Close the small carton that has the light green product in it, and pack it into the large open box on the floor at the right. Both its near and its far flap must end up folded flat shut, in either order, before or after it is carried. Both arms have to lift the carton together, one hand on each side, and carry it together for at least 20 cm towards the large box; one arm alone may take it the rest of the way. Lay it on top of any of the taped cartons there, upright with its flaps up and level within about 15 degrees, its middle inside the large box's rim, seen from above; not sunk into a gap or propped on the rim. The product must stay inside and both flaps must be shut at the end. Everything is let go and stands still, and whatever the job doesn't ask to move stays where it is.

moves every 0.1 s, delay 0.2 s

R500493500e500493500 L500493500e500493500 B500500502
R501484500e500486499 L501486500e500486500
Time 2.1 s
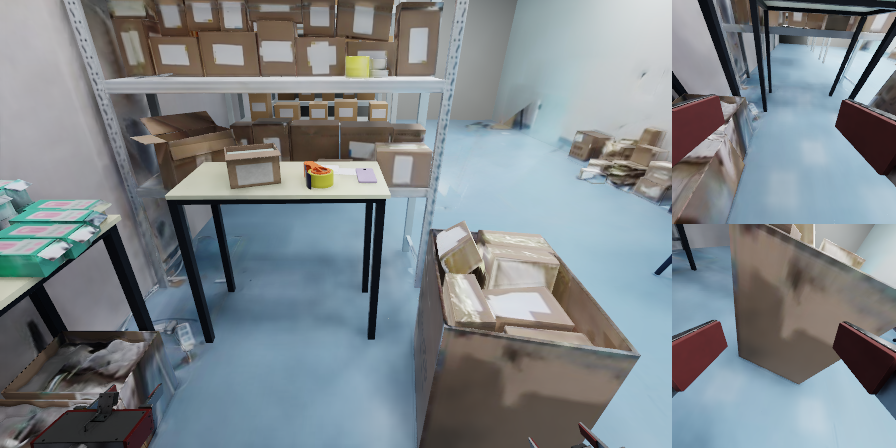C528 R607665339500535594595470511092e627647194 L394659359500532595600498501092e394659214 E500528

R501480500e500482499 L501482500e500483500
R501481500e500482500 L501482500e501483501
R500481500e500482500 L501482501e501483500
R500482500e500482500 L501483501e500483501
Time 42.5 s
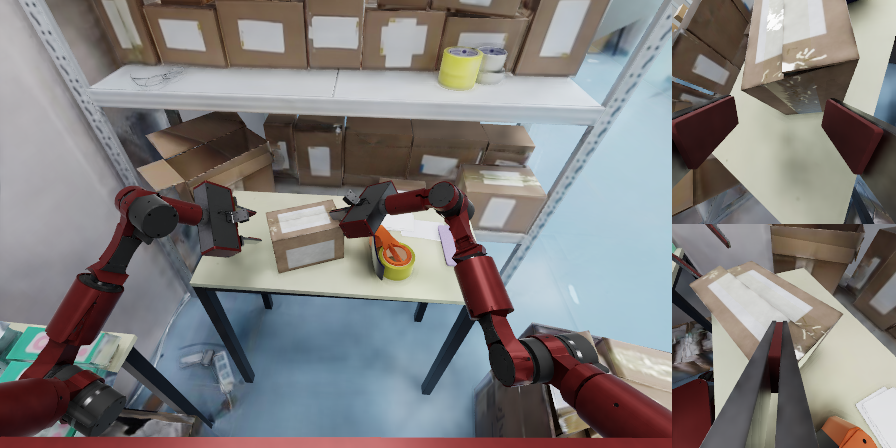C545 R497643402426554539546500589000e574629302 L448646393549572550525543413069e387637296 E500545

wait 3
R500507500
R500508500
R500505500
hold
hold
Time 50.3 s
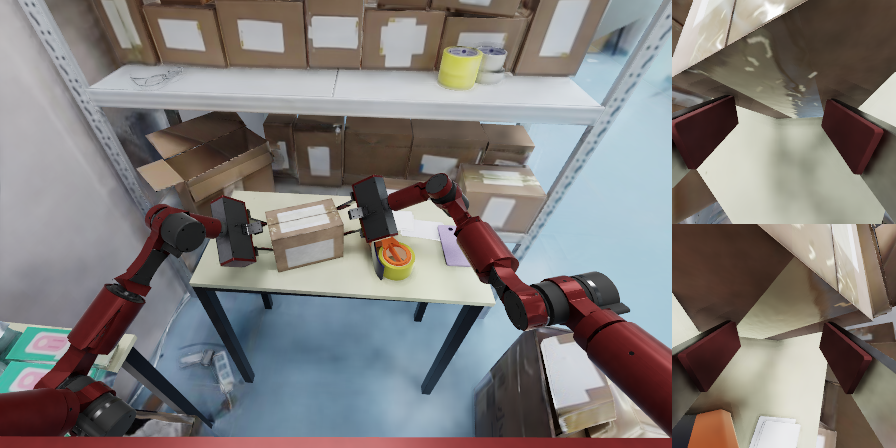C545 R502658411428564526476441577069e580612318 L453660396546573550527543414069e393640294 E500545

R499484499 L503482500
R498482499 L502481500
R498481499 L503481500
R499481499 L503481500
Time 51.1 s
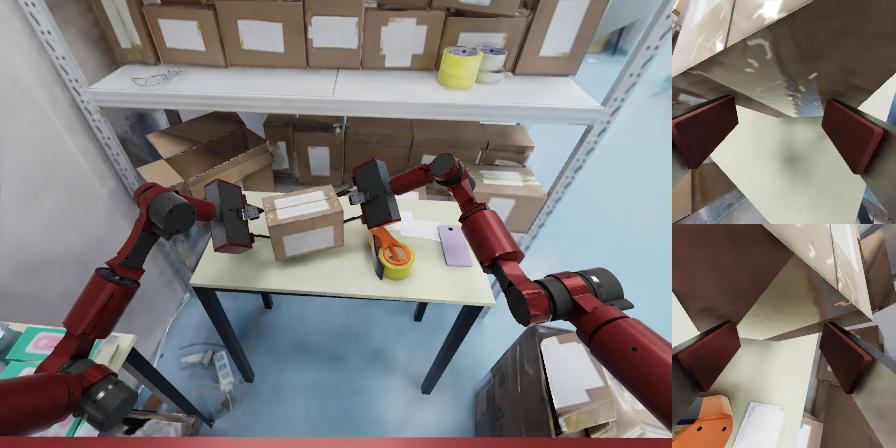C545 R503645411428564526476441577069e580610319 L453646396546573550527543414069e393636299 E500545

R498495499 L502494500
R498498499 L502497500
R498499499 L503498499
R498499499 L503498499
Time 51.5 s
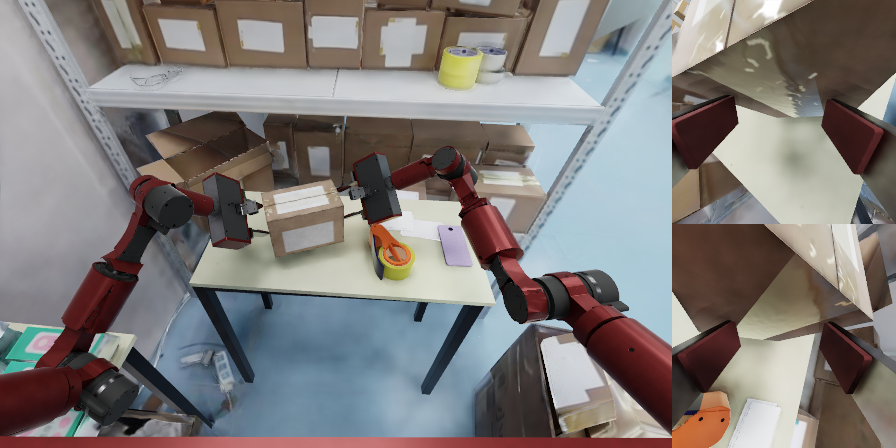C545 R503642411428564526476441577069e579610319 L453644397546573550527543414069e393635300 E500545

R498499499 L502498500
R498499499 L502499500
R498499499 L503499500
R499499499 L503498500
R499499498 L503498500
R498499498 L502498500
R498499499 L502498500
R498499499 L503499499
R503495497 L508494498
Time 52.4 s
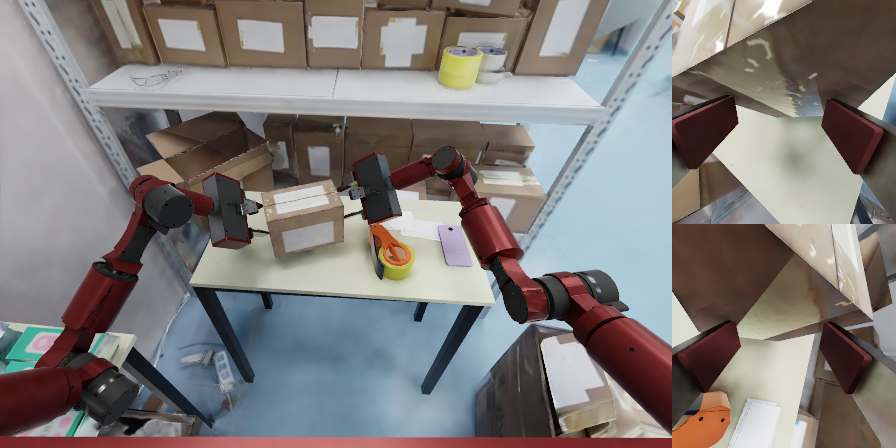C545 R503642411428564526476441577069e579610318 L453644397546573550527543414069e393634301 E500545

R507491495 L513490497
R513488493 L519487494
R517486492 L522484493
R520487491 L524485492
R521489490 L525488491
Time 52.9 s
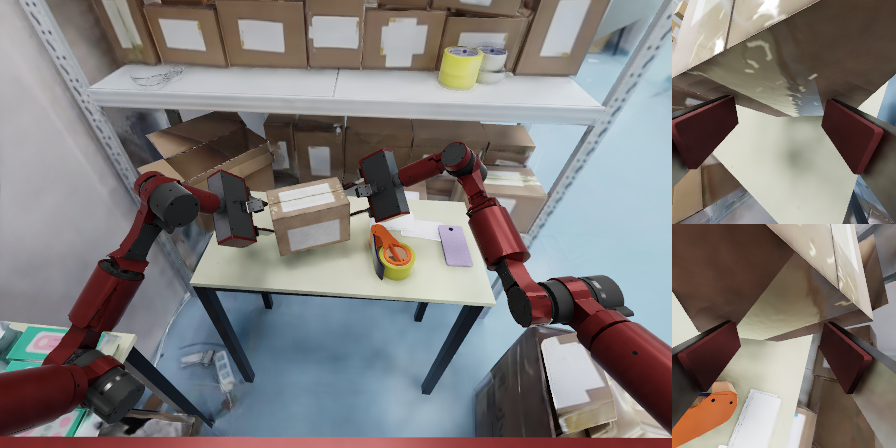C545 R509638409428564526476441577069e583613318 L459639395546573551527543414069e397634302 E500545

R523494489 L528492490
R525496489e509514491 L530495490
R530498487500501501500e510515490 L534496488500501499500
R533498485 L538496486
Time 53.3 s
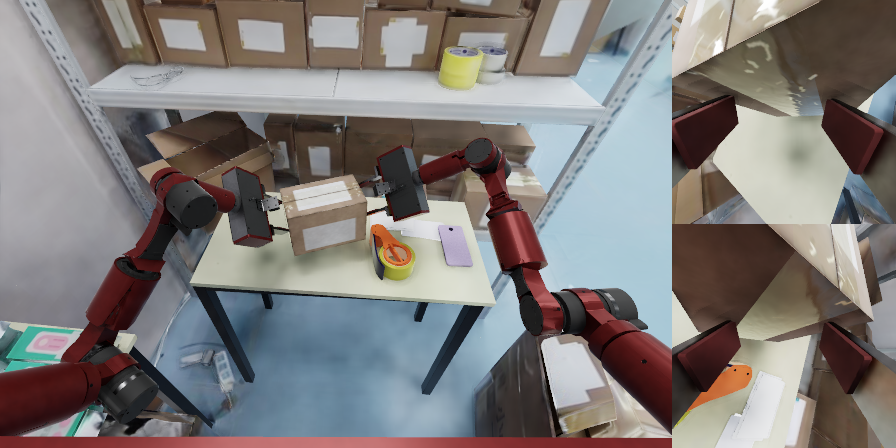C545 R519634405428564526476441577069e589618315 L469636391546573551527543414069e405633303 E500545

R537498484 L542496485
R539498484 L544496484499501498500
R541499483 L545496483
R542499482500501500500 L547496483
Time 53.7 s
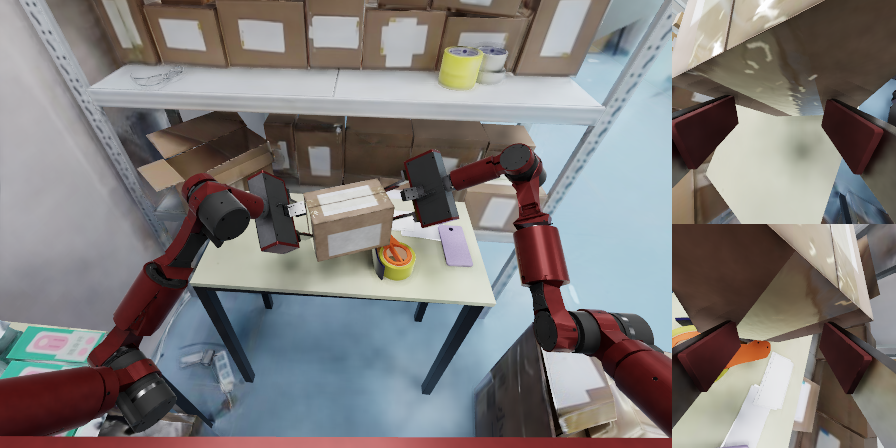C545 R536633399428564527477441577069e597624311 L486635385547573550526543413069e416633302 E500545

R543499482 L548496483500501499500
R543499482 L547496483
R542498483 L546496483
R540499483 L545497483500501499500
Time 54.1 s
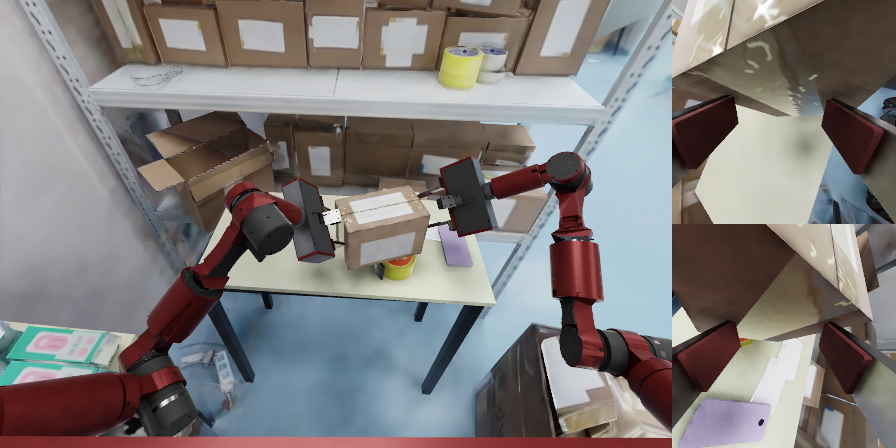C545 R555633392428564528477440577069e608629306 L505635378547573549525543413069e428632300 E500545

R537499484 L542497484
R535499485499501500500 L540497486
R531499487 L536496487500502499500
R527499488 L532496488
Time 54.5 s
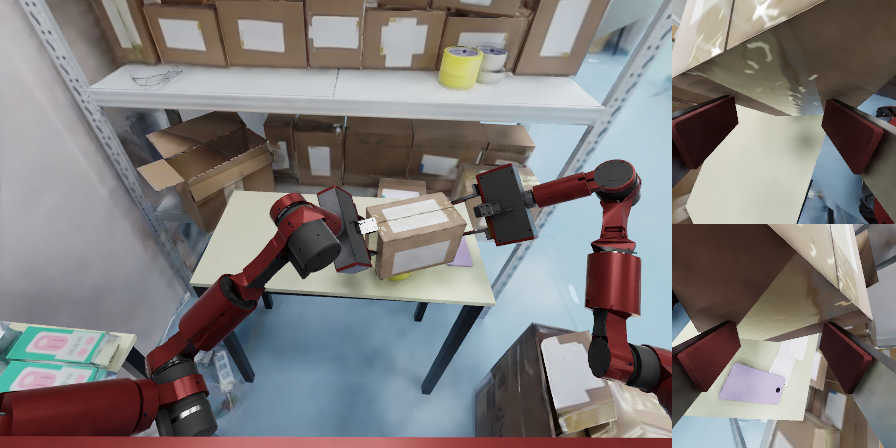C545 R572633385429564529478440577069e618631301 L522635372547573549525543413069e439629297 E500545

R522499490 L526497491
R517499492 L521497492e519498488
R508499496 L513497495e513500490
L506497498
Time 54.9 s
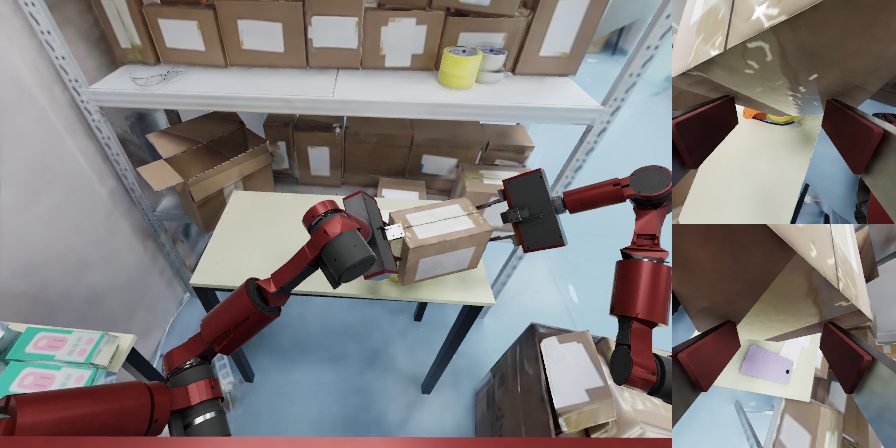C545 R583632381429564529478441577069e624631299 L532634368547573549524543413069e446627295 E500545

R498499499 L503498499
R498499499 L503498499
R498499499 L503498499
R498499499 L503498499
R498499499 L503498499
R498499499 L503498499
R498499499 L503498499 B495501498
R498499499 L503497499 B490501497
R498499499 L503498499 B486501495
R498499499 L503498499 B482501495
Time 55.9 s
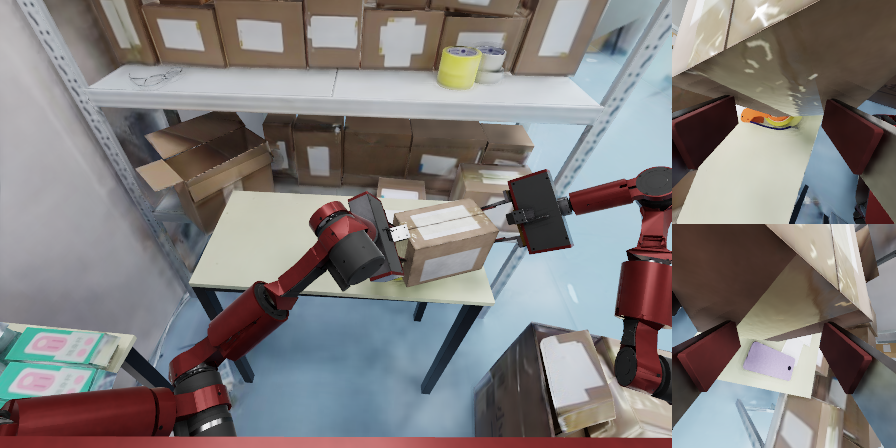C545 R583632381429564529478441578069e625631298 L533634368547573549524542413069e448627293 E500545

R498499499 L503498499 B482500495
R498499499 L503498499 B481500494
R498499499 L503497499 B481499494
R498499499 L503498499 B481499494
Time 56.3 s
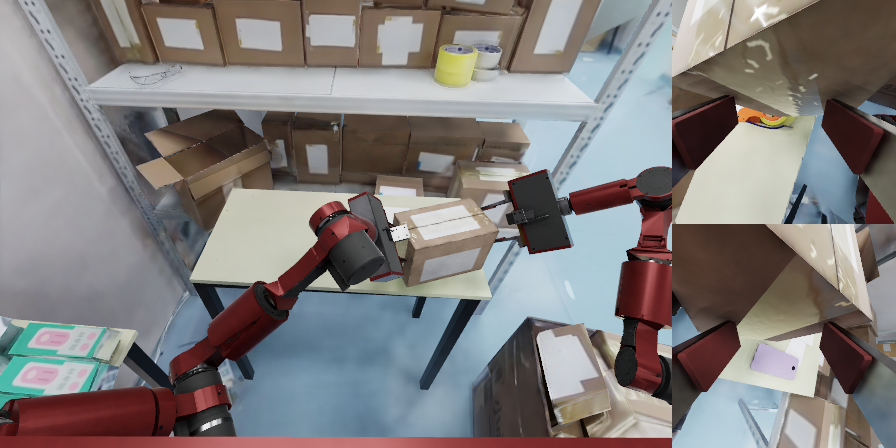C545 R583632381429564529478441578069e625631298 L533634368547573549524542413069e448627294 E500545

R498499499 L503498499 B481499494
R498499499 L503498499 B481499494
R498499499 L503498499 B482499494
R498499499 L503498499 B482498494
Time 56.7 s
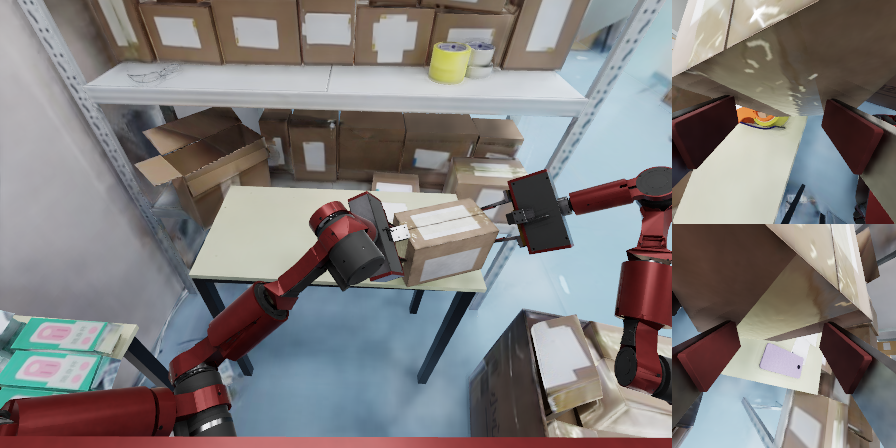C545 R583632381429564529478441578069e625631298 L533634368547573549524542413069e448627294 E500545

R498499499 L503498499 B482498494
R498499499 L503498499 B481498494
R498499499 L503498499 B481498494
R498499499 L503498499 B481499494
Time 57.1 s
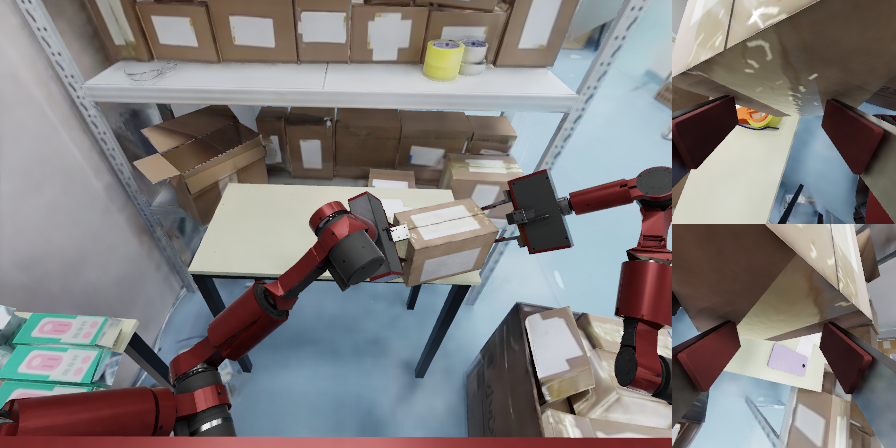C545 R583632381429564529478441578069e625631298 L533634368547573549524542413069e448627294 E500545

R498499499 L503498499 B481499494
R498499499 L503498499 B482499495
R498499499 L503498500 B482499495
R498499499 L503498499 B482498494
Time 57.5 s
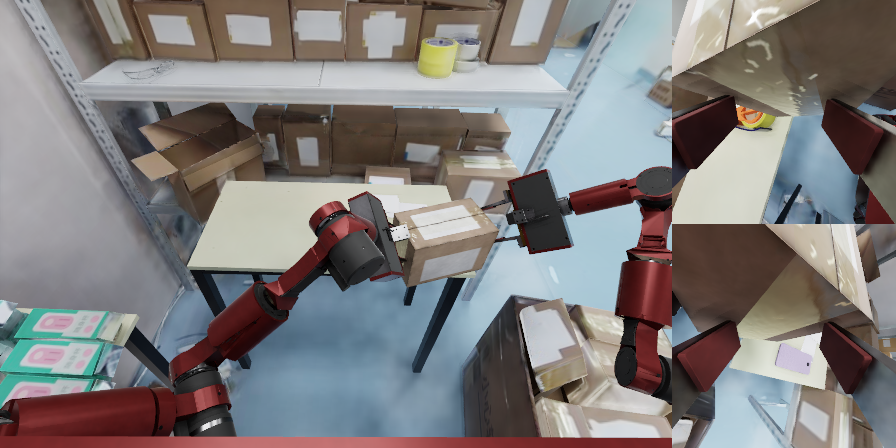C545 R583632381429564529478441578069e625631298 L533634368547573549524542413069e448627294 E500545

R498499499 L503498499 B481498494
R498499499 L503498499 B481498494
R498499499 L503498499 B481498494
R498499499 L503498499 B481499494
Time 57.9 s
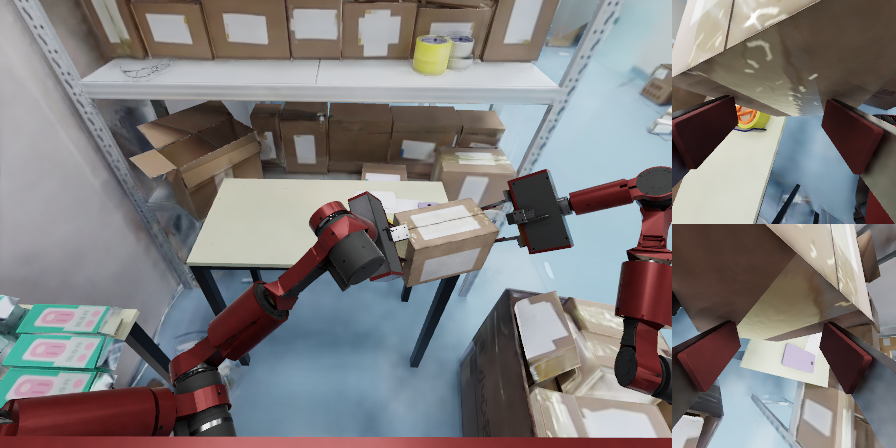C545 R583632381429564529478441578069e625631298 L533634368547573549524542413069e448627294 E500545

R498499499 L503498499 B481499494
R498499499 L503497499 B481499494
R498499499 L503498499 B482499494
R498499499 L503498499 B482498494
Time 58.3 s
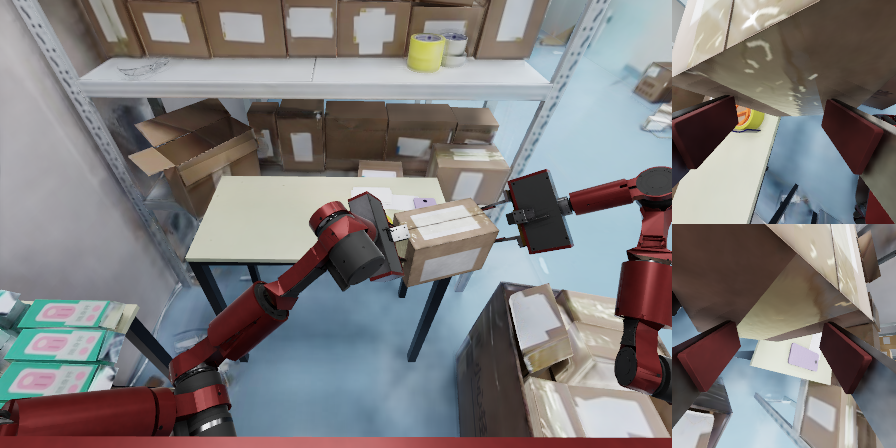C545 R583632381429564529478441578069e625631298 L533634368547573549524542413069e448627294 E500545

R498499499 L503498499 B482498494
R498499499 L503498499 B482498494
R498499499 L503498499 B481499494
R498499499 L503498500 B481499495
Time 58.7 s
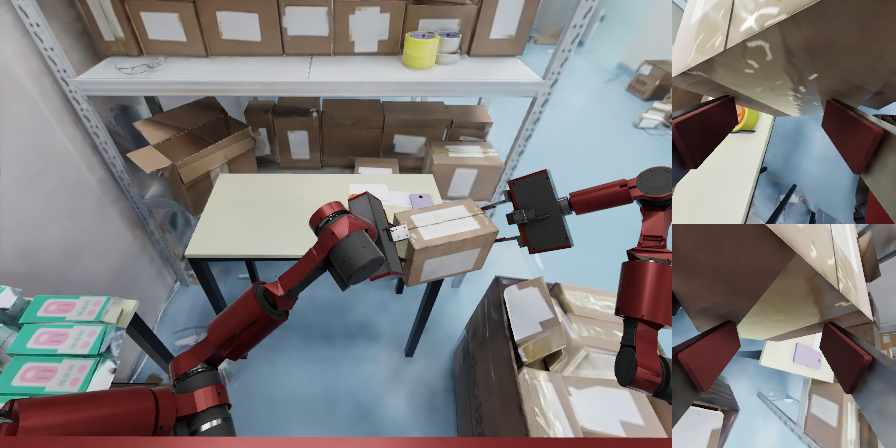C545 R583632381429564529478441578069e625631298 L533634368547573549524542413069e448627294 E500545

R498500499 L503498499 B481499494
R498499499 L503498499 B481499494
R498499499 L503498499 B481499494
R498499499 L503497499 B482499494
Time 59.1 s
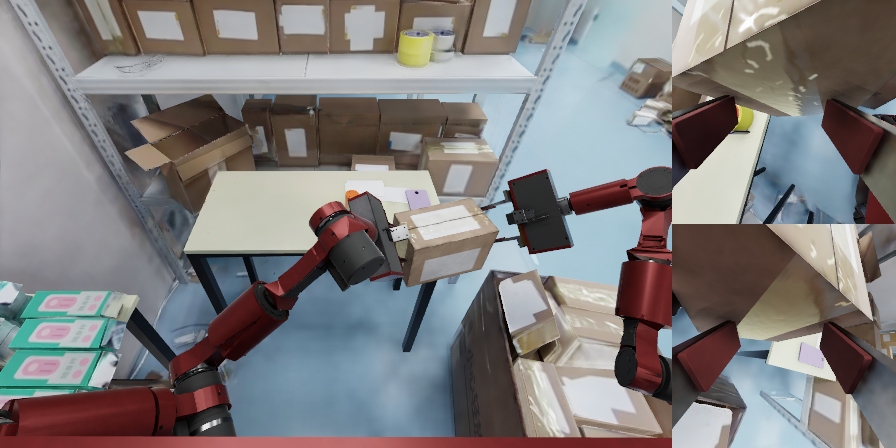C545 R583632381429564529478441578069e625631298 L533634368547573549524542413069e448627294 E500545

R498499499 L503497499 B482498494
R498499499 L503498499 B482498494
R498499499 L503498499 B482498494
R498499499 L503498499 B481499494
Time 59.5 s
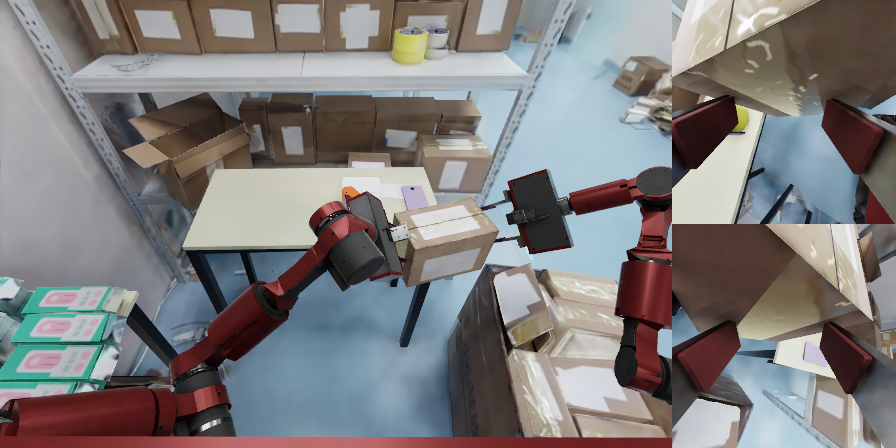C545 R583632381429564529478441578069e625631298 L533634368547573549524542413069e448627294 E500545

R498499499 L503498499 B481499495
R498499499 L503498499 B481499495
R498499499 L503498499 B481499494
R498499499 L503498500 B481499494
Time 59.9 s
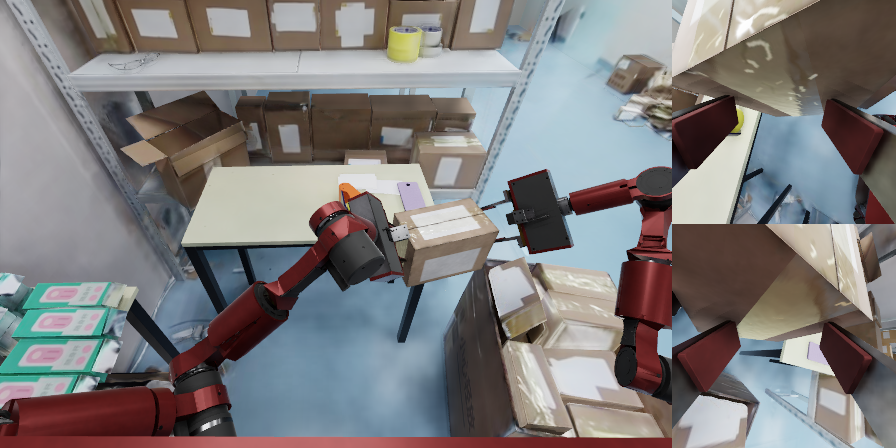C545 R583632381429564529478441578069e625631298 L533634368547573549524542413069e448627294 E500545

R498499499 L503498500 B482499494
R498499499 L503498499 B482499494
R498499499 L503497499 B482499494
R498499499 L503498499 B482499494
